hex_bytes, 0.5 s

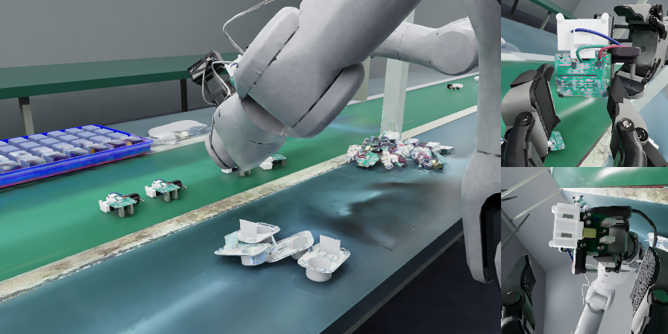R 20 98 1053, -77 35 -53, 50 85 -15, 90. L -13 133 999, 2 -25 97, 81 -57 -17, 45. Camera 355, 0 31 95, 100 0 0

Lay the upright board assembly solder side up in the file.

8DC99D77965878B3D54C873A64F715B9356289DC21
